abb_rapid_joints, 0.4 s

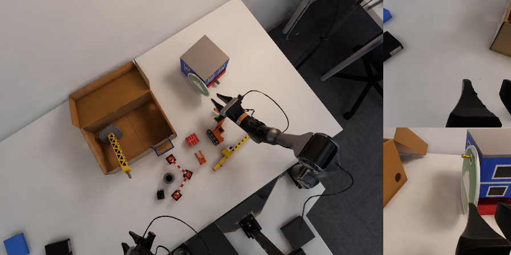R joints 21 104 -39 11 -44 -3, 444 -175 110, 93 17 -34, 18 -98 0, 25. L joints 18 29 -27 3 39 -4, 189 373 208, 72 32 -62, 40 -92 -2, 35. Camera 270 65 1088, 13 -9 -99, -56 -83 0
T_ROB_R: MoveAbsJ [20.5,104.3,-38.7,10.8,-44.4,-2.7], vmax, fine, tool0;
T_ROB_R: g_MoveTo 24.6;
T_ROB_L: MoveAbsJ [17.7,29.3,-27.5,3.4,39.0,-4.0], vmax, fine, tool0;
T_ROB_L: g_MoveTo 35.4;

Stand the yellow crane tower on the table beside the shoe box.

T_ROB_R: MoveAbsJ [21.1,103.7,-38.7,11.3,-44.2,-3.4], vmax, fine, tool0;
T_ROB_R: g_MoveTo 25.5;
T_ROB_L: g_MoveTo 35.8;
